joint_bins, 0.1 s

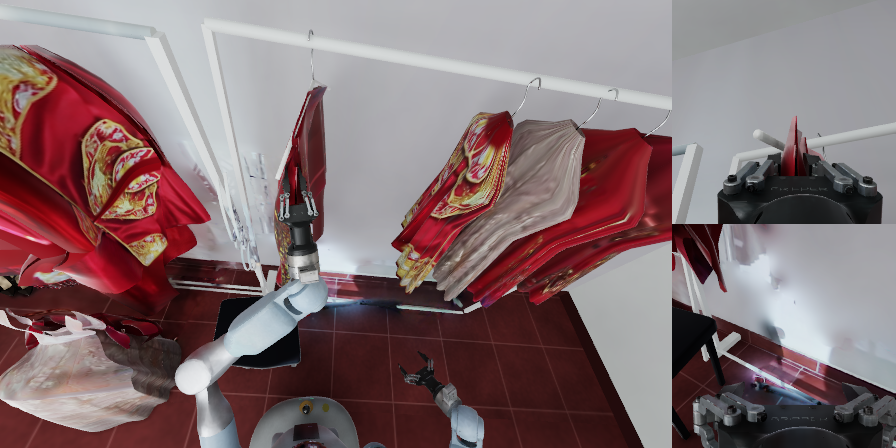R joints -126 51 110 123 50 -35 -52, 303 -437 739, 75 33 -57, 41 -91 1, 104. L joints -67 -80 43 -63 -69 15 -57, 617 37 1524, 70 12 70, 19 -98 -1, 25. Camera 208 13 1922, 55 -13 -83, -7 -99 11

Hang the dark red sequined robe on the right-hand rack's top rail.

128 128 128 128 128 128 128 255 128 128 128 128 128 128 128 0
